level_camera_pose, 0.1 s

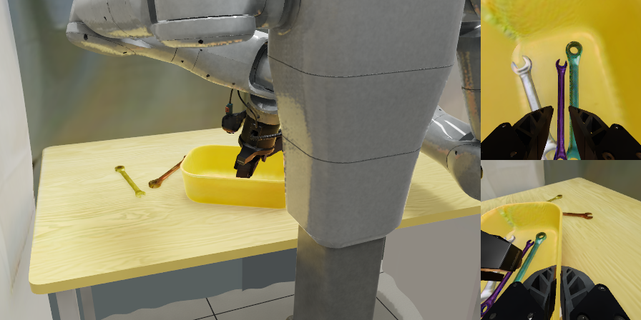R 53 428 1002, -80 60 6, 15 10 98, 3. L 9 458 917, -24 96 11, 39 0 92, 20. Camera 482, 0 40 92, 100 0 0
R513607500420560506515510598003 L502615479476596511539500592020

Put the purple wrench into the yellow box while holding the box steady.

R513607500420560506515510598000 L502611479476596511539500592021
